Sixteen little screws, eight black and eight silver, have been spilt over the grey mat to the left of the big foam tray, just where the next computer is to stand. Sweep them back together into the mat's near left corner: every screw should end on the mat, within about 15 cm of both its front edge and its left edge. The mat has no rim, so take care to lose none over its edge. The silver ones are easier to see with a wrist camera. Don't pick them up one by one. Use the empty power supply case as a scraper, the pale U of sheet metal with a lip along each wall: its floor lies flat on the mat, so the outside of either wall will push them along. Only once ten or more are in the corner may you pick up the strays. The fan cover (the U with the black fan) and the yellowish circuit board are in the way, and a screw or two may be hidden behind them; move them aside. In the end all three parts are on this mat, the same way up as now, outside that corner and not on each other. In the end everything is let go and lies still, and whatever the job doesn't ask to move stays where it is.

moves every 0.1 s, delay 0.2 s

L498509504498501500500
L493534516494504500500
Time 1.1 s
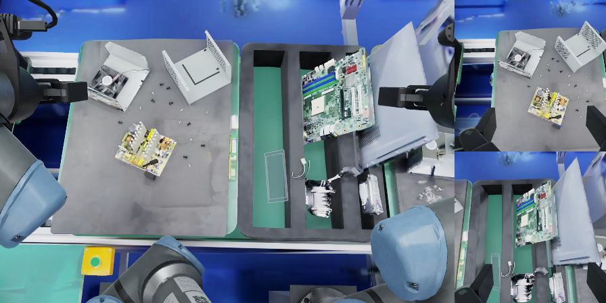C571 R572638320502588548600500495087 L426636324500586551600501498088

L490571531487508500500
L495608540481513500500
L507635539477516501500
L522649528476518503500
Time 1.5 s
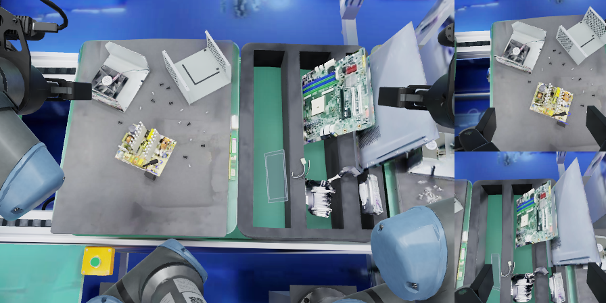C571 R572638320502588548600500495087 L423652331503591542600501492088

L534648511476518505500
L540634495479518506500
L536606485483515506500
L524567486489510504500
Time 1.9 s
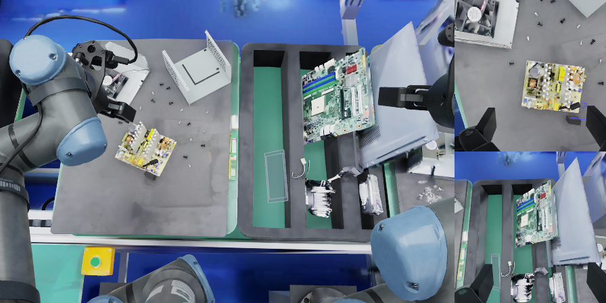C571 R572638320502588548600500495087 L431704339504599513596500470088

L511529492495505502500
L502507498
hold
hold
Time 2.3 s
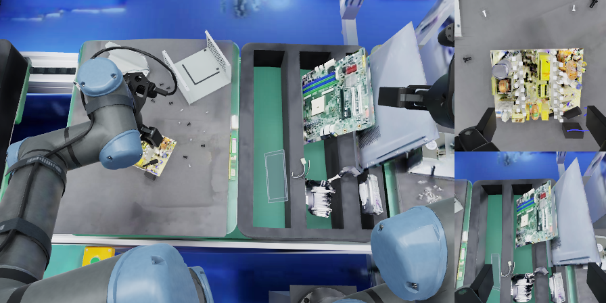C571 R572638320502588548600500495087 L439726335500600500591500460088

hold
L500506501500500500491
L500512501500500500491
L501517501500500500492
L501517500
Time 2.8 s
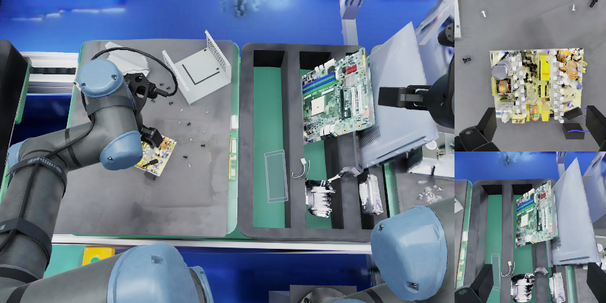C571 R572638320502588548600500495087 L439728335500600500591500459083

L501512500
L500512500
L500514501
L501518500
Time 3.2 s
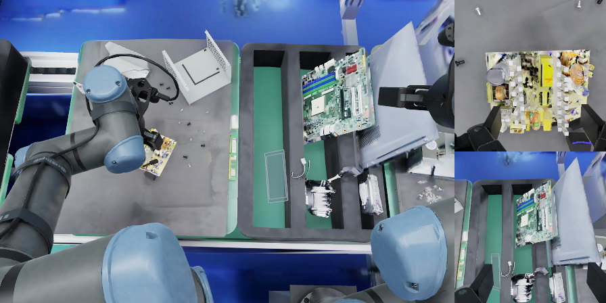C571 R572638320502588548600500495087 L439733335500600500591500459079

L501517500
L501512500
L501509500
L501508500
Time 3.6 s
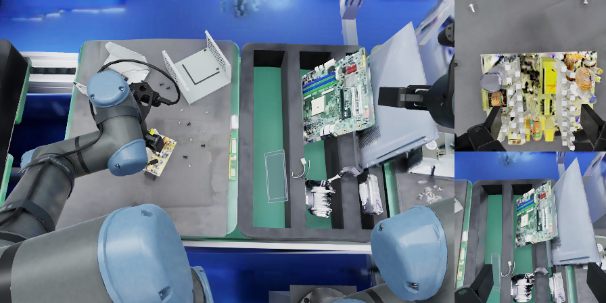C571 R572638320502588548600500495087 L439738335500600500591500459079

L501506500500500500479
L500503500500500500479
L500500500500500500480
L500500500500500500495
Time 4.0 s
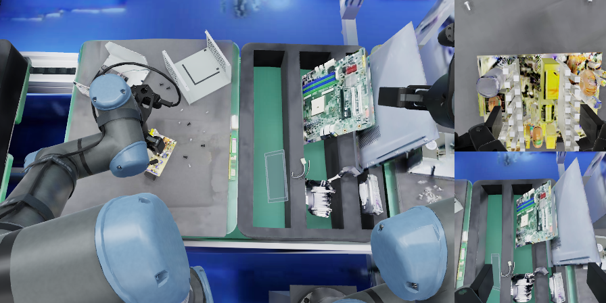C571 R572638320502588548600500495087 L439741335500600500591500459070

hold
hold
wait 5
L500500500500500500460
L500499500500500500460
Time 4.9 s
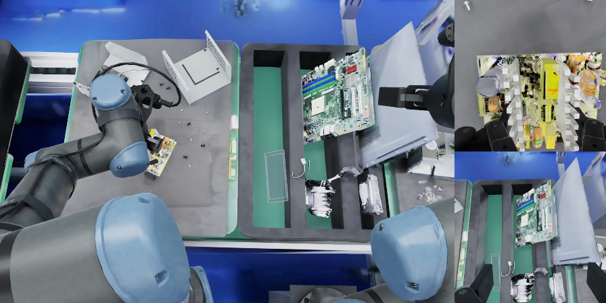C571 R572638320502588548600500495087 L439741335500600500591500459058

L500491500500500500460
L500483500500500500460
L507475491500500500460
L514473481500500500460
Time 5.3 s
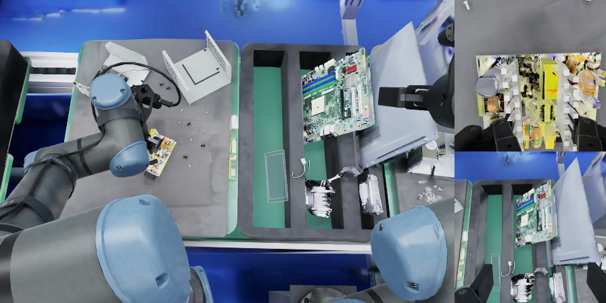C571 R572638320502588548600500495087 L439739335500600500591500459049

L513482483500481500490
L506492492500463500490
L501500499500467500490
L500500499500486500490
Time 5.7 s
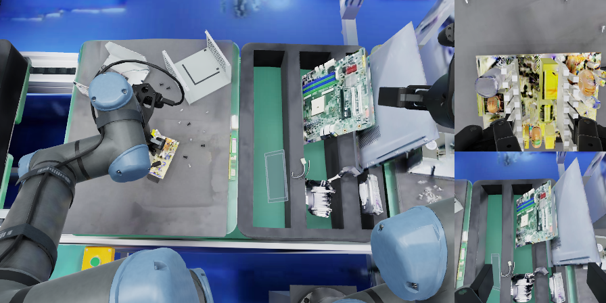C571 R572638320502588548600500495087 L443731331500600500596500471049

hold
hold
hold
L509500490500499500490
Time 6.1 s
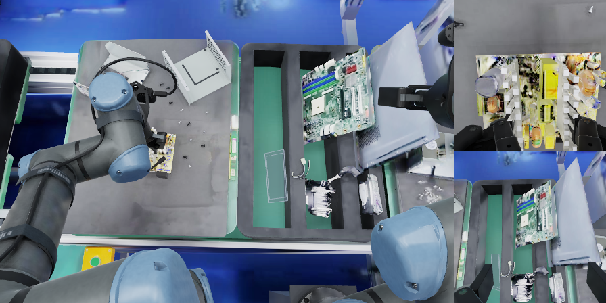C571 R572638320502588548600500495087 L443731330500600500600500491050

L530500464500496500490
L553503431500492500490
L562508409500490500490
L553514409500490500490
L534513434500493500490
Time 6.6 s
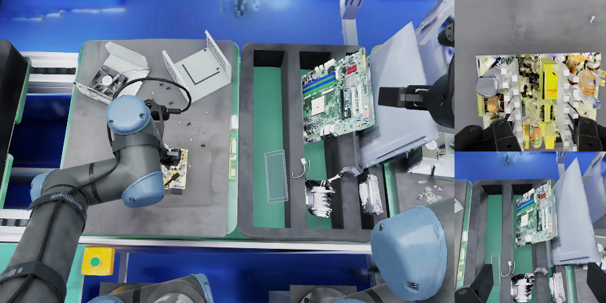C571 R572638320502588548600500495087 L455732314500600500600500497050

L515507468500497501490
L504502492
hold
hold
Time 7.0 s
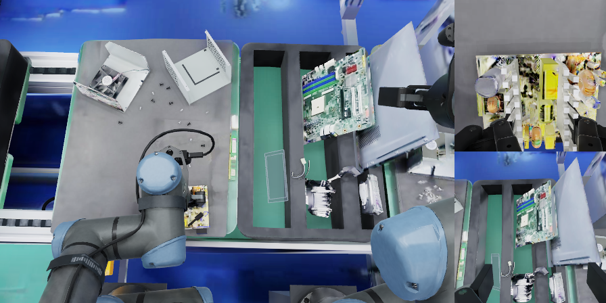C571 R572638320502588548600500495087 L466736293500600500600500505050

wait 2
L500505500
L500511500
L500513500
L500511499
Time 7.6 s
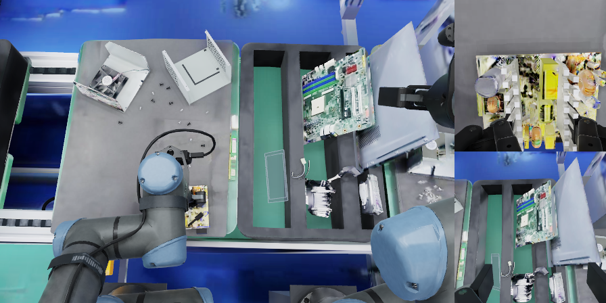C571 R572638320502588548600500495087 L466737293500600500600500505050

L500505500500500499521
L500503499500500499521
L500500500500500500521
L500501499499500500514
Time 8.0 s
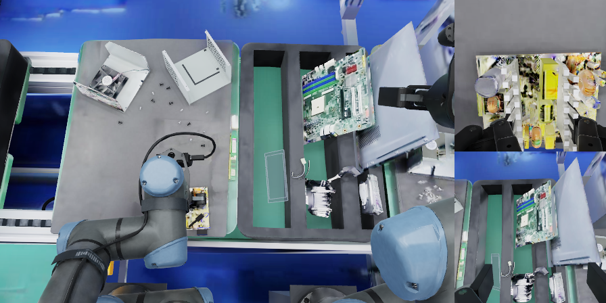C571 R572638320502588548600500495087 L466740293500600500600500505053

hold
hold
hold
hold
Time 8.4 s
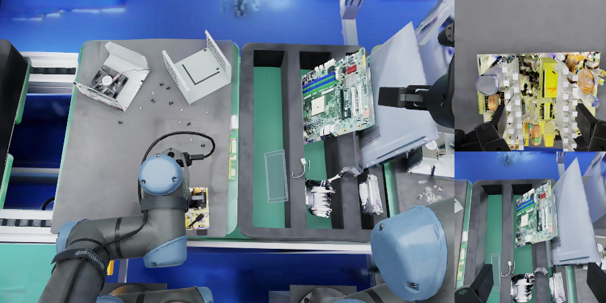C571 R572638320502588548600500495087 L466740293500600500600500505070

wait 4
L500494500
L500488500
L500470500501500500466
L500457500501500500466
L500465501501500500468
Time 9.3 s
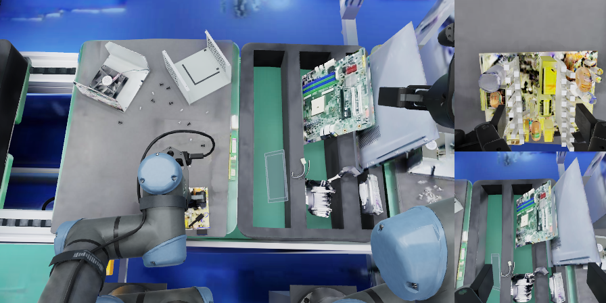C571 R572638320502588548600500495087 L466736293500600499600500505069

L500485501500500500483
hold
hold
hold
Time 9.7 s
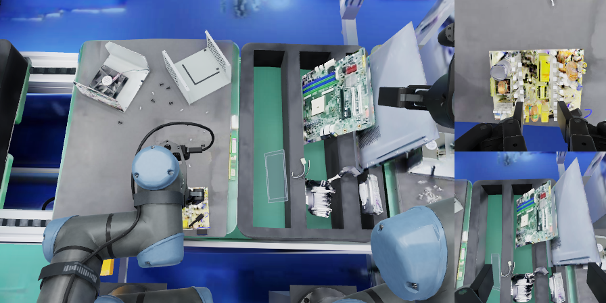C571 R572638320502588548600500495087 L466727293500600500600500505036

hold
L498498506500498500500
L491491522500492500500
L481483545500484500500
L468477568500476500500
L455476585500470500500
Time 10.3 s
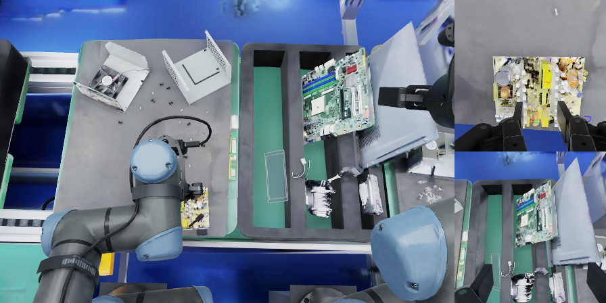C571 R572638320502588548600500495087 L465725298500600500599500510036

L442478597500465500500
L430484601499463500500
L420492599499462500500
L414501591499463500500
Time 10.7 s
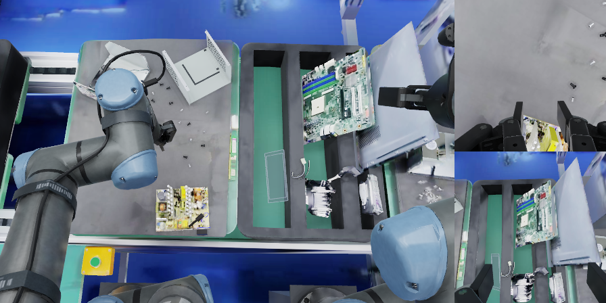C571 R572638320502588548600500495087 L448717329500600500588500547036

L414508578500466500500
L421511563500471500500
L437512545500478500500
L460509527500486500500
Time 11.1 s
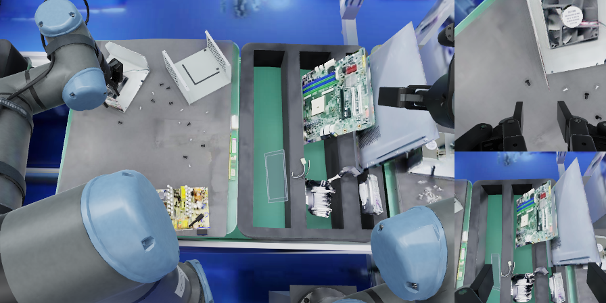C571 R572638320502588548600500495087 L418717362500600500559500581036

L482505511500494500500
L495502502
hold
hold
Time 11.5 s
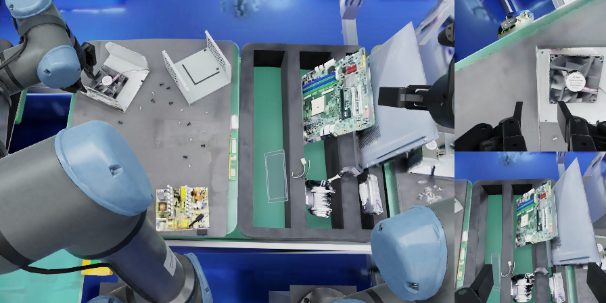C571 R572638320502588548600500495087 L405720372500600500545500589036

hold
L499507499
L500513499
L500517500
L500517500
L501517500
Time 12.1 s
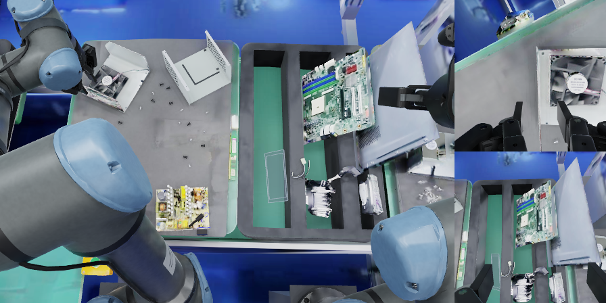C571 R572638320502588548600500495087 L405722372500600500545500589036

L501517499
L501517500
L501516500
L501513500
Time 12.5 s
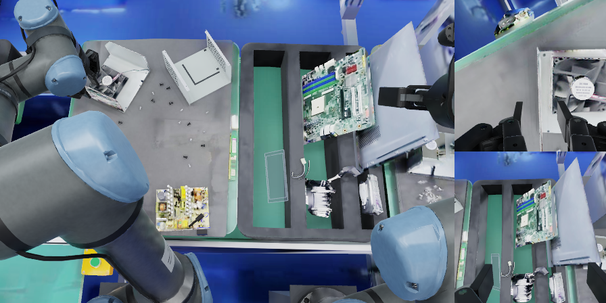C571 R572638320502588548600500495087 L405728372500600500545500589036

L501510499
L501506499500500500476
L501503500500500500476
L501501500500500500478
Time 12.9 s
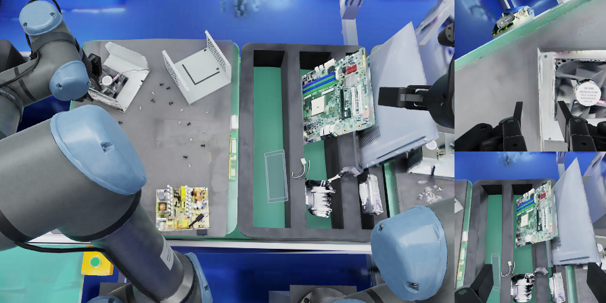C571 R572638320502588548600500495087 L405732372500600500545500589036

L501501500499500500493
hold
hold
hold
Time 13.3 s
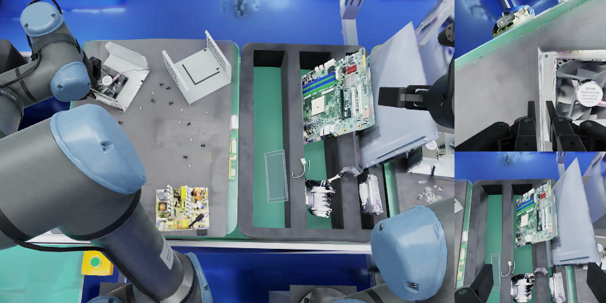C571 R572638320502588548600500495087 L405733372500600500545500589012

hold
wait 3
L500499500500500500488
L500499500500500500488
L500491500500500500489
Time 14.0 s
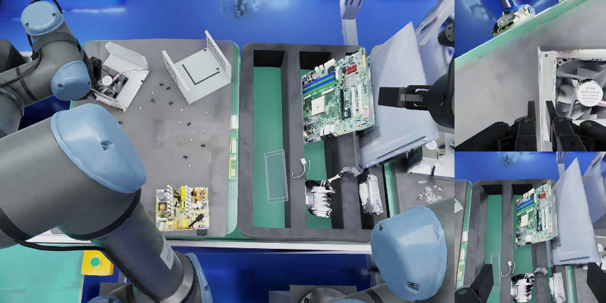C571 R572638320502588548600500495087 L405733372500600499545501589012

L500483500
L499474512
L498471524
L498480521501488500497
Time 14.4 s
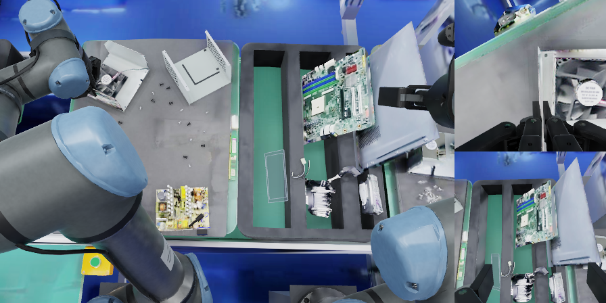C571 R572638320502588548600500495087 L405730372500600499545501589003

L499492508501476500497
L500500499500466500497
L498498500500466500497
L498498500500479500497
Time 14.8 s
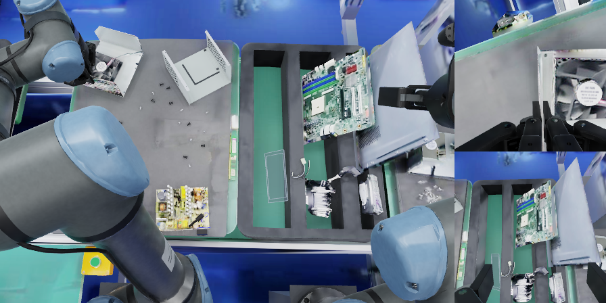C571 R572638320502588548600500495087 L405724377500600500528500596003

L499499501501491500497
hold
hold
hold
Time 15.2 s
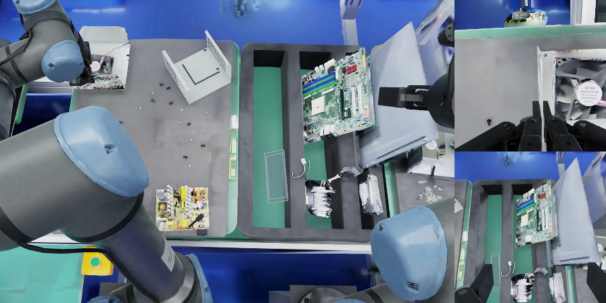C571 R572638320502588548600500495087 L405724377500600500504500600003

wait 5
L499504506
L498513516
L498517521
L500513514
L501505505
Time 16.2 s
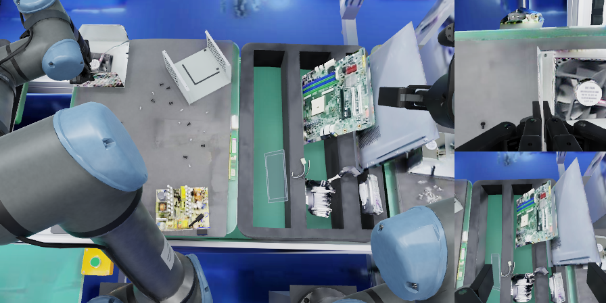C571 R572638320502588548600500495087 L404726380500600500504500600003

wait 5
L500505500
L500511500
L500513500
L500511499
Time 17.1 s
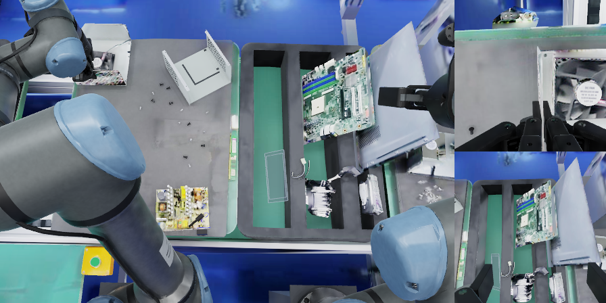C571 R572638320502588548600500495087 L404729383500600500504500600003

L500506499499500500533
L500503499499500500533
L500501499500500500533
L500500499500500500521
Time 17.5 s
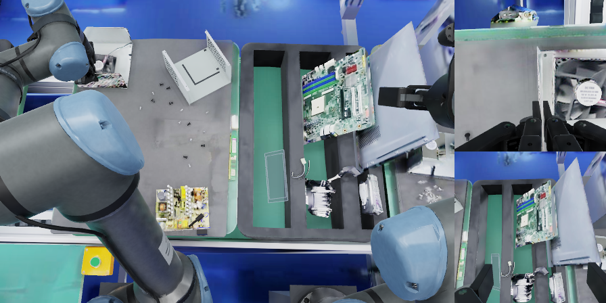C571 R572638320502588548600500495087 L404732383500600500504500600010

L500501499500500500509
hold
hold
hold
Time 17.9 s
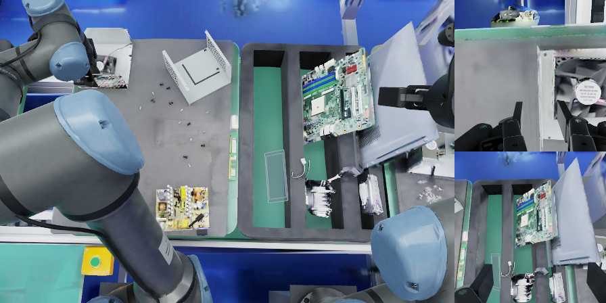C571 R572638320502588548600500495087 L404732383500600500504500600037

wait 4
L500493500
L500487500
L500472500
L500461501
L500469501500516500500
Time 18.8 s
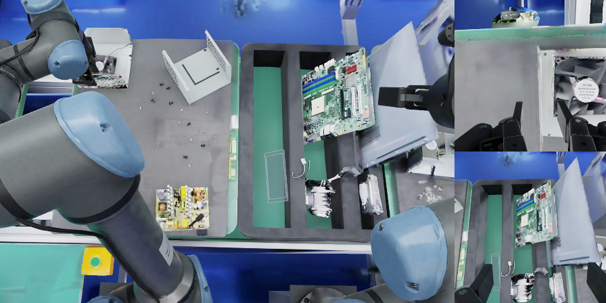C571 R572638320502588548600500495087 L404730383500600500504500600037

L500486501500531500500
L500500500500528500500
L500500501500512500500
hold
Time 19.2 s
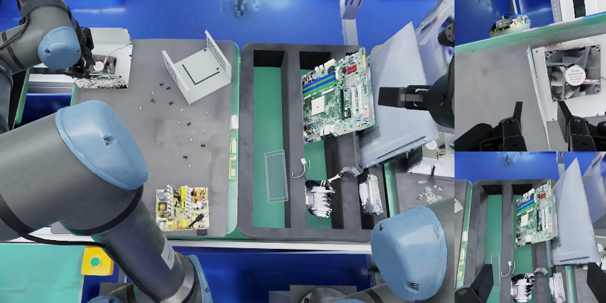C571 R572638320502588548600500495087 L404721383500600500526500597037

hold
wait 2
L517501504500506500500
L559499511500521500500
L611497515500540500500
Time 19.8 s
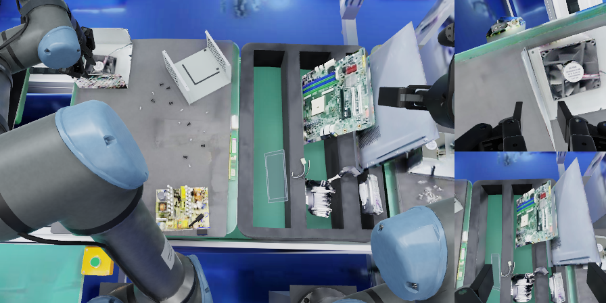C571 R572638320502588548600500495087 L404721383500600500532500595037

L644496511500552500500
L640495502500551500500
L600495496500536500500
L548497496500517500500
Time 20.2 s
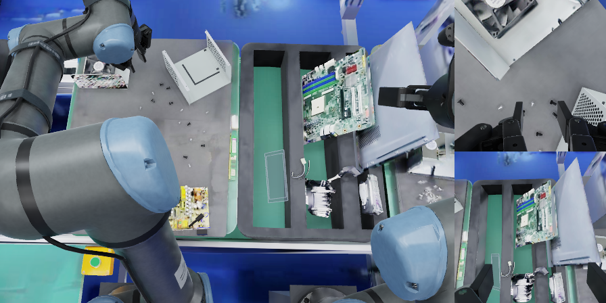C571 R572638320502588548600500495087 L443720387500600500572500569037

L512499498500504500500
hold
hold
hold
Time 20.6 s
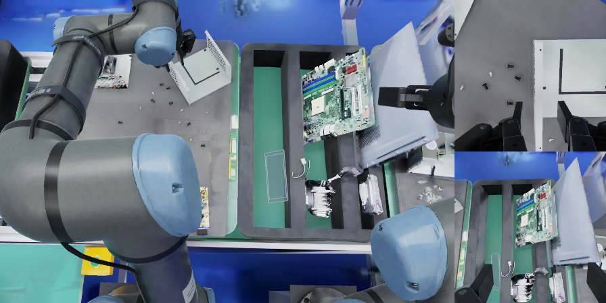C571 R572638320502588548600500495087 L461719385500600499586500551037

L500505500
L500511500
L500517500
L500518500
L500517500
L500515500
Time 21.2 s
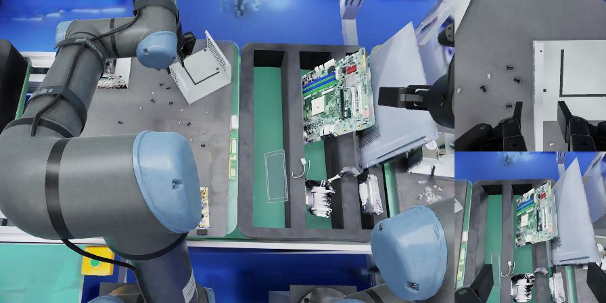C571 R572638320502588548600500495087 L461723385500600500586500551037

L500514499
L500513499
L500510499
L500509500
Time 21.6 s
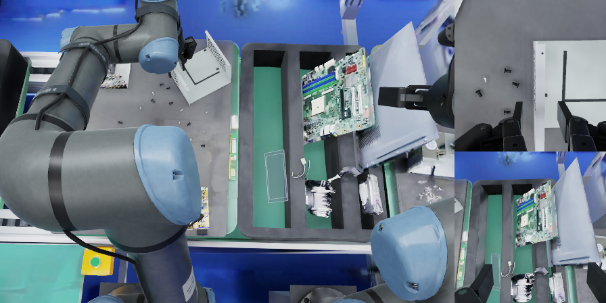C571 R572638320502588548600500495087 L461727385500600500586500551037

L500509500
L500508499
L500505499500500500480
L500502499500500500480
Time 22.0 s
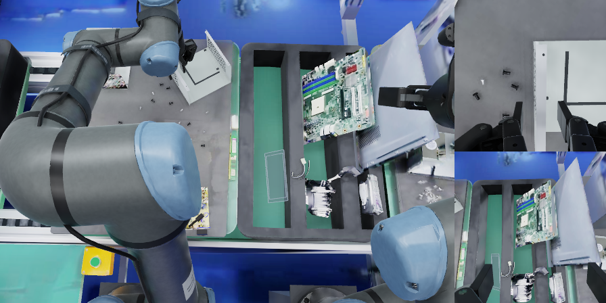C571 R572638320502588548600500495087 L461731386500600500586500551037

L500501500500500500482
hold
hold
hold
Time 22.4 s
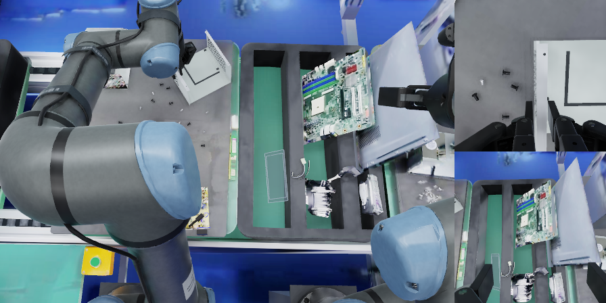C571 R572638320502588548600500495087 L461731385500600500586500551017

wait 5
L500499500500500500484
L500499500500500500484
L500491500500500500485
L500483500500500500492
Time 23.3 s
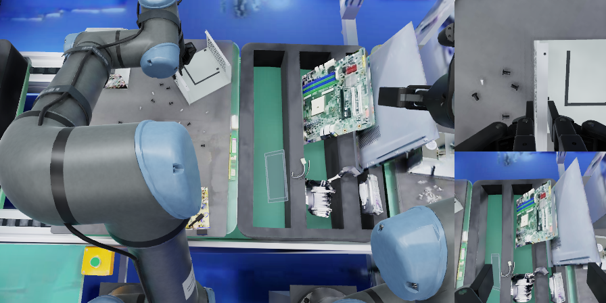C571 R572638320502588548600500495087 L461731385500600500586500551012

L500480501500500500492
L500483501501500500492
L500491501
L500495500
